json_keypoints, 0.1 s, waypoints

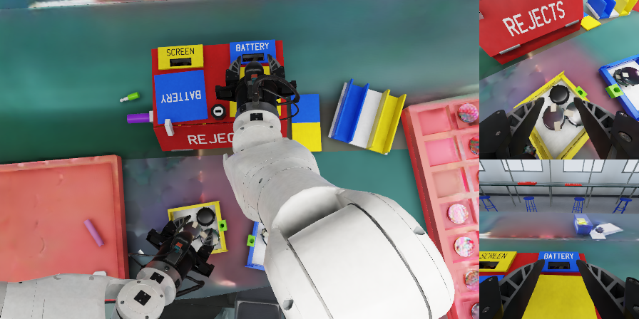R 562 10 154, 85 5 -53, 6 -100 0, 55. L 226 134 47, 50 -29 -82, -50 -86 0, 52. Camera 301 -1 868, 9 5 -99, 0 -100 -5
{"right": {"points": [459.9, 4.2, 217.8, 559.4, 47.2, 154.2, 563.7, -27.7, 154.5]}, "left": {"points": [166.7, 169.4, 145.4, 208.1, 103.3, 47.3, 244.5, 165.6, 47.2]}}

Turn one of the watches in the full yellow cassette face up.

{"right": {"points": [459.9, 4.4, 217.8, 559.7, 47.5, 154.4, 563.5, -28.2, 154.2]}, "left": {"points": [174.8, 167.1, 137.3, 215.3, 104.2, 37.7, 249.0, 161.7, 37.5]}}
